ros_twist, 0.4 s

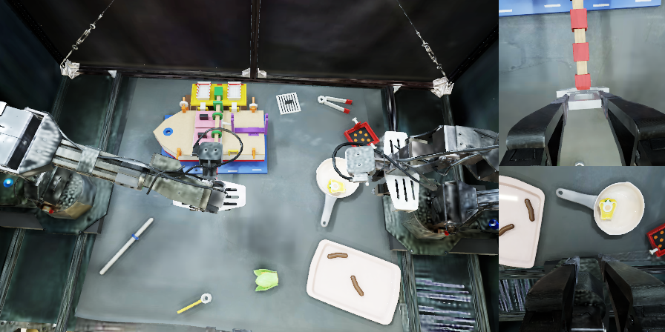R 13 -276 234, 0 16 -99, 100 1 1, 20. L -14 78 131, 24 2 -97, 5 -100 -1, 31. Camera -208 -18 899, 35 2 -94, 6 -100 0

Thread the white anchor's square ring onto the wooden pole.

right_twist: {linear: {x: 0.000, y: 0.000, z: 0.000}, angular: {x: 0.00, y: 0.00, z: 0.00}}
right_gripper: {position: 0.021}
left_twist: {linear: {x: 0.013, y: 0.001, z: 0.003}, angular: {x: 0.03, y: 0.07, z: -0.01}}
left_gripper: {position: 0.019}
